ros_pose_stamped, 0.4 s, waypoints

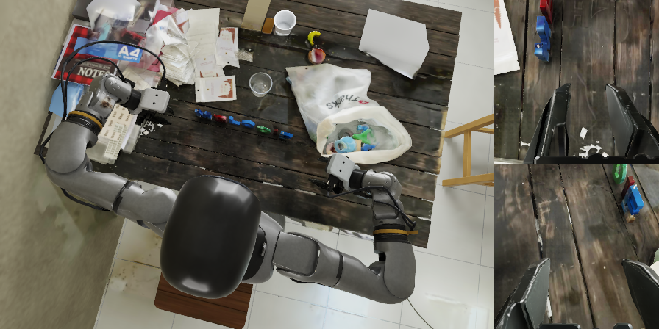R 201 -181 99, 11 70 -70, 98 -18 -2, 56. L 237 239 108, 4 -55 -83, -100 -7 0, 25. Camera 60 -26 800, 15 4 -99, 26 -97 0
right_pose: {position: {x: 0.2008, y: -0.1806, z: 0.0987}, orientation: {x: -0.709, y: -0.590, z: -0.292, w: 0.254}}
right_gripper: {position: 0.0562}
left_pose: {position: {x: 0.2372, y: 0.2388, z: 0.1080}, orientation: {x: 0.700, y: -0.654, z: 0.212, w: 0.196}}
left_gripper: {position: 0.0254}

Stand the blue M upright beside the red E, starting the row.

right_pose: {position: {x: 0.2008, y: -0.1805, z: 0.0988}, orientation: {x: -0.708, y: -0.590, z: -0.293, w: 0.254}}
right_gripper: {position: 0.0574}
left_pose: {position: {x: 0.2136, y: 0.2528, z: 0.1055}, orientation: {x: 0.698, y: -0.646, z: 0.227, w: 0.210}}
left_gripper: {position: 0.0249}
